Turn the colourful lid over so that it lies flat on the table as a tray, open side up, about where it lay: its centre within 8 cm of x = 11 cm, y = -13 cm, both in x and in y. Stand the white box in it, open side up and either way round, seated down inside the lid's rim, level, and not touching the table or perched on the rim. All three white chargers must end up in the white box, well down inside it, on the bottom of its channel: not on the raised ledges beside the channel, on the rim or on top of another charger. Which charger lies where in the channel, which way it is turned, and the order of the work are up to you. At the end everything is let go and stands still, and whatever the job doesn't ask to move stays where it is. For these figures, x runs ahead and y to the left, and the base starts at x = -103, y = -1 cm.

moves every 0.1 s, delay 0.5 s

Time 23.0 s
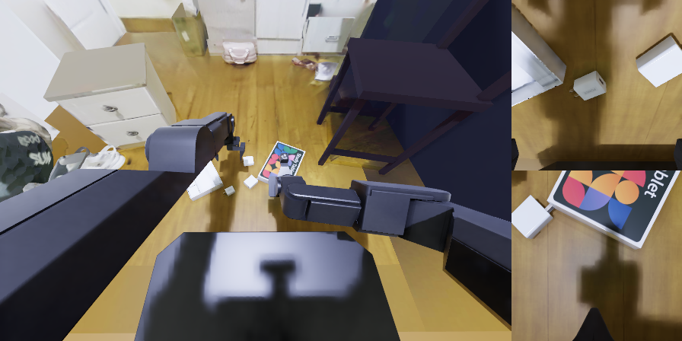C560 R524644312499590543600501500000e590585277 L473654348499594466600501500099e456570297

B520497500
B520497500
B520497500
B520497500
B520497500
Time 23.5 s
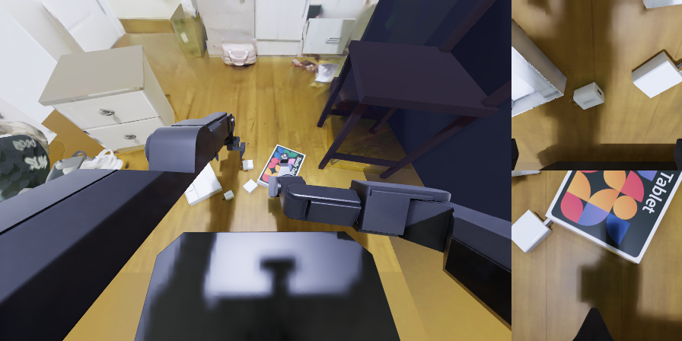C560 R523640317499590543600501500000e589581282 L472650353500594466600501500099e455566302

B520497500
B520497500
B520497500
B519497500
B519497500
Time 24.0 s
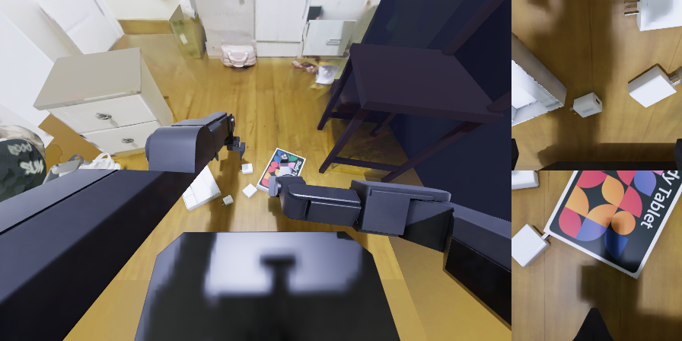C560 R521640317498590543600501502000e587582283 L469651352500594466600501502099e453567301

B519497500
B520497500
B520497500
B520497500
B520497500
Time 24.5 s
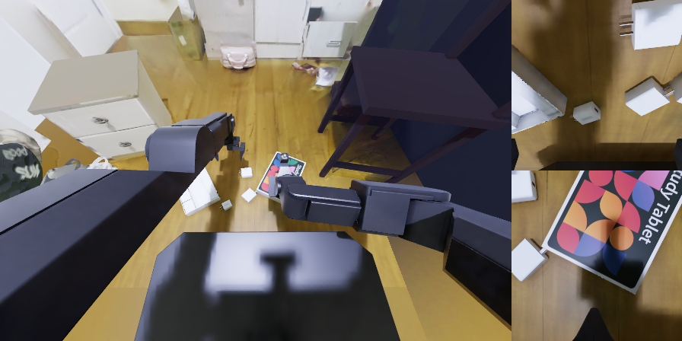C560 R523645315499590543600501501000e589586281 L472656351500594466600501501099e455572300

B515497500
B510498500
B506498500
hold
hold
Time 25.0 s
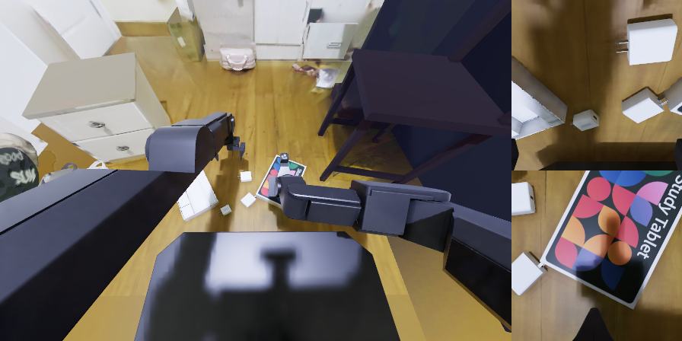C560 R522642315499590543600501500000e588583280 L470653351500594466600501500099e454569300

hold
hold
L498501502501500500500e499501500
L491500506503500502500e496502499
L482499512505500504500e493502499
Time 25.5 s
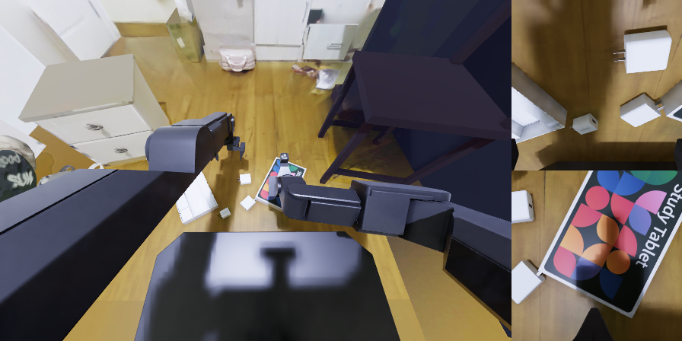C560 R523642313499590543600501501000e589583279 L471653348500594466600501501099e454569298

L472497519509499505500e488503498
L461495522510499506500e481504497
L457493528513499506500e477504496
L446491529515505514500e475504495
L464488526515502504500e473505494
L453485529517512517500e473507492
L466487524516512511500e473506491
L481487520515514509500e474505491
